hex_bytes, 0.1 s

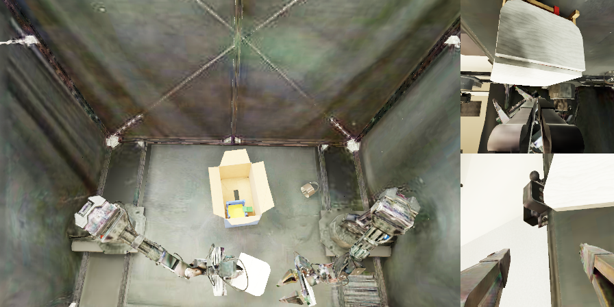R 196 1111 0, -88 37 -29, -1 60 80, 51. L 52 1090 70, 83 55 4, -6 2 100, 0. Camera 1239, 1 90 44, 100 -1 0

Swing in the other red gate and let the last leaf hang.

8088257EC7C283D7FB02C800800800800800800FFF
